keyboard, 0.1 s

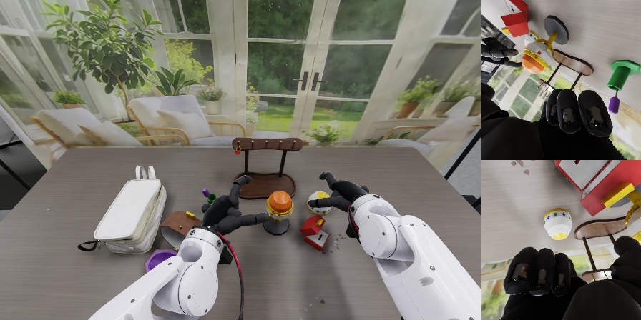R 253 518 377, -53 79 31, -50 0 -86, 90, tips -60 -96 206, -48 -212 203, -10 -118 108, 4 -115 107, 15 -113 96. L 31 467 311, 90 36 26, -27 -2 96, 91, tips -64 103 195, -45 215 193, -8 128 111, 4 125 96, 20 119 86. Camera 616, 0 68 73, 100 0 0

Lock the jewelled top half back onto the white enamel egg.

R> d8 f9 w4 q1 z3
